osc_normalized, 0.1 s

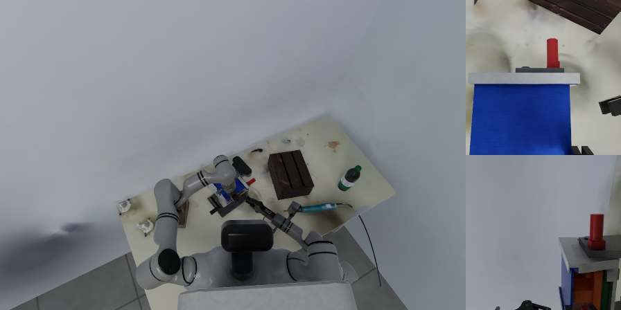R 338 -67 149, 62 78 3, 3 2 -100, 23. L 349 10 171, 8 -12 -99, -81 -58 0, 7. Camera -146 48 1287, 54 -4 -84, -4 -100 2

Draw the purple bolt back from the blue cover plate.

[0.000, 0.000, 0.000, 0.000, 0.000, 0.000, 0.34, -0.012, 0.008, -0.001, 0.000, 0.000, 0.000, 0.78]
